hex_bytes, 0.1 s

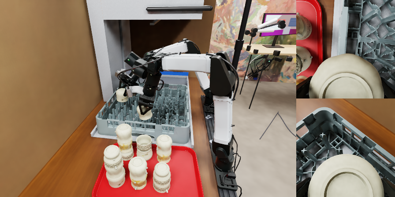R -155 440 858, -61 70 -37, -53 -1 85, 73. L -27 432 668, -28 96 8, 10 -6 99, 68. Camera 624, -1 49 87, 100 2 0

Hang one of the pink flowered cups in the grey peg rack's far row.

7EA7FF8198107FB7E1A899168028A479486997EB7F
